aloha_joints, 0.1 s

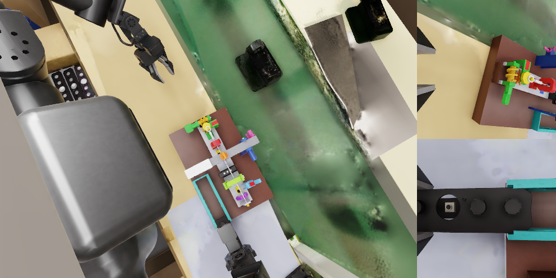R joints -30 -78 89 -136 -2 59 28, 169 -320 67, 0 -1 -100, 100 -2 0, 50. L joints -62 96 -113 -113 30 -7 -29, 239 334 151, 17 -59 -79, -96 -27 0, 38. Camera 192 -67 973, 8 16 -98, 88 -48 0
[-1.088, 1.680, -1.976, -1.969, 0.521, -0.118, -0.506, 0.36, -0.527, -1.366, 1.561, -2.370, -0.032, 1.024, 0.488, 0.47]

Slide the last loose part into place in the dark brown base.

[-1.088, 1.680, -1.976, -1.969, 0.521, -0.118, -0.506, 0.36, -0.525, -1.349, 1.560, -2.380, -0.036, 1.050, 0.485, 0.35]
